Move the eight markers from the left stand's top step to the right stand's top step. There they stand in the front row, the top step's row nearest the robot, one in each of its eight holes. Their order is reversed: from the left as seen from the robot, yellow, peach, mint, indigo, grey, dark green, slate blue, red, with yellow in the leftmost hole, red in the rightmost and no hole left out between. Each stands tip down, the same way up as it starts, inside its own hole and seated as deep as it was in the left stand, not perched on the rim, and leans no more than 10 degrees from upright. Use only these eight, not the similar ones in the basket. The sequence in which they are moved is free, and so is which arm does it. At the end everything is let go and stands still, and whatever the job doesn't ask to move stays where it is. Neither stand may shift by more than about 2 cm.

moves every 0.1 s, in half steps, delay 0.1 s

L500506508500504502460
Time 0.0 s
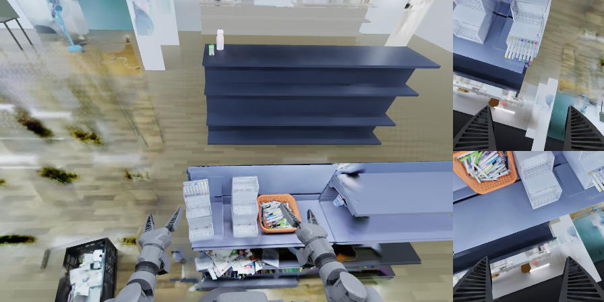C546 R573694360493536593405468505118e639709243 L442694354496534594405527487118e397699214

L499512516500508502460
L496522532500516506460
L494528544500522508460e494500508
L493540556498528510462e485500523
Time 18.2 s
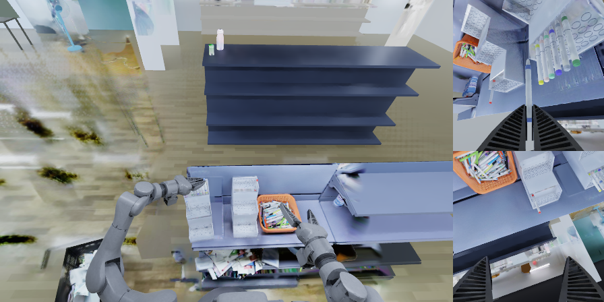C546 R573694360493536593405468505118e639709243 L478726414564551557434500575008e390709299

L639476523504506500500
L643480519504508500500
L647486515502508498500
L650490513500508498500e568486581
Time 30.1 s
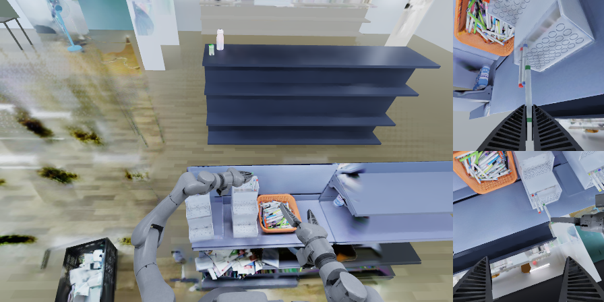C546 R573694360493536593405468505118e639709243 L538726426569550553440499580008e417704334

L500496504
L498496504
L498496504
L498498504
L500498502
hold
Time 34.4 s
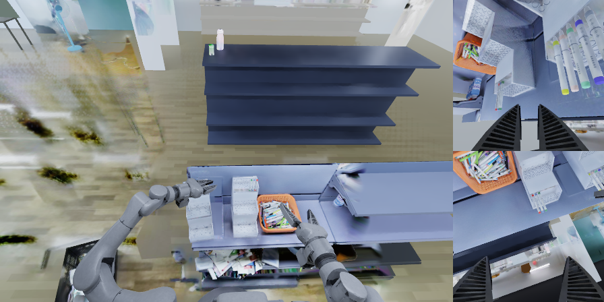C546 R573694360493536593405468505118e639709243 L483732415565550557435498576027e387695295

L362530489494494500500
L384524494496494500500
L402508499
L434504499e501504482
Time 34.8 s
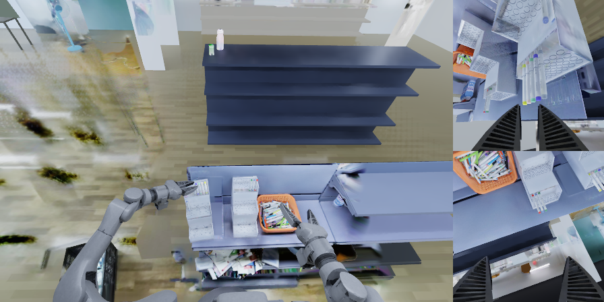C546 R573694360493536593405468505118e639709243 L459733414564550559433499574027e385689282

L458520498
L482522497
L492506502
L496498502
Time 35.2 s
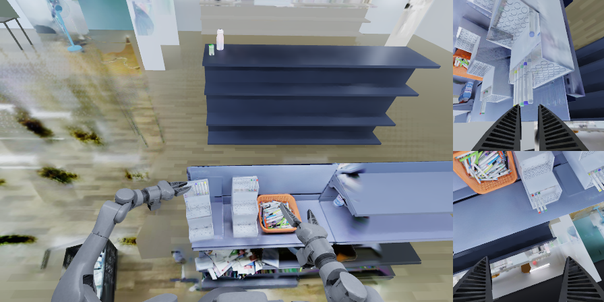C546 R573694360493536593405468505118e639709243 L452735413563550559432500573027e385689279

L496498502
L498496502
L498494502
L498496502
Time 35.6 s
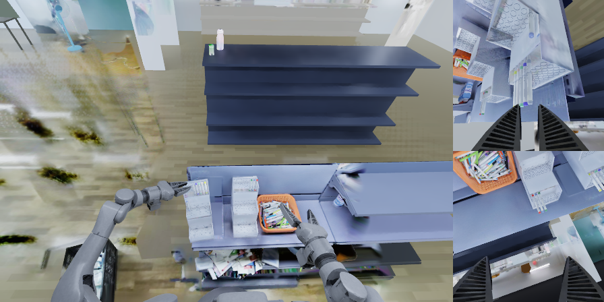C546 R573694360493536593405468505118e639709243 L452735413563550559432499573027e385689279

hold
hold
hold
L508508506
L511518513
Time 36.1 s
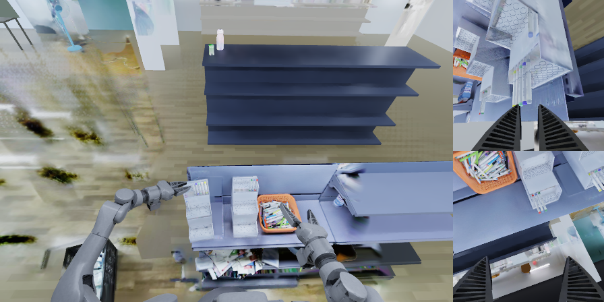C546 R573694360493536593405468505118e639709243 L452735413563550559432499573027e385690279

L515530519
L519534521e501566528
L519530519e503568526
L522536509
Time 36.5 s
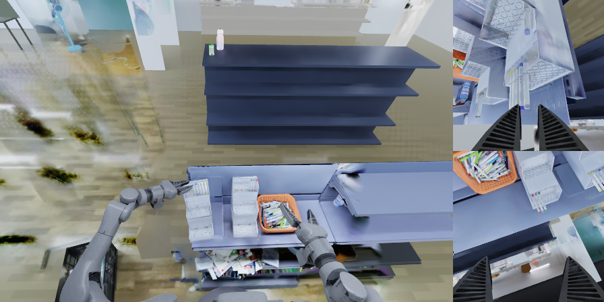C546 R573694360493536593405468505118e639709243 L454739417563550560432498573027e385697283

L514526505
L504516504
L498508506500500502487e504530508
L496506504500500502487e504532508
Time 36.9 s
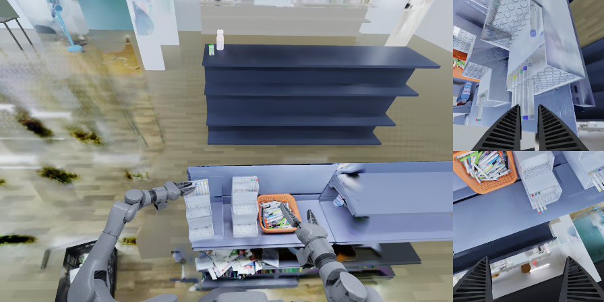C546 R573694360493536593405468505118e639709243 L457742418564550559432499573024e385703286

L502510498498500500485
L500510498498500500494
L498506498
L498506500
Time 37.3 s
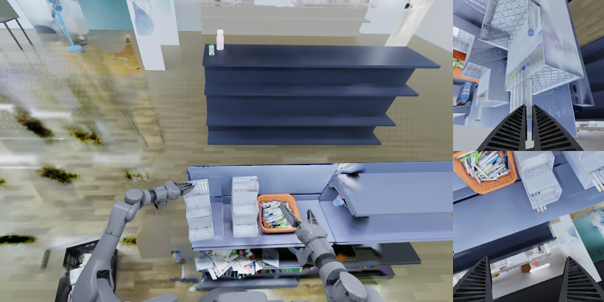C546 R573694360493536593405468505118e639709243 L457742419564549559432499574009e386706286

L498506500e502510502
L498504500
L500506498
L500506498
L500504498
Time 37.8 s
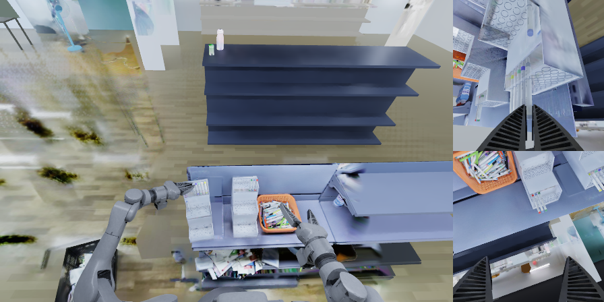C546 R573694360493536593405468505118e639709243 L457742419564549559432499574009e386707287

L500504498
L500504498
L500504498
L500504498
L500504498
L500504498
L500494498
L500482498
L500466500
L504454500
L504446500e501500514
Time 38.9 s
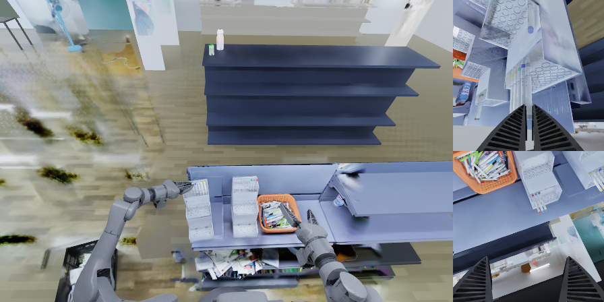C546 R573694360493536593405468505118e639709243 L456740419563550559432499573009e386706287

L504446500e503500514
L504436500
L504424498
L507436482
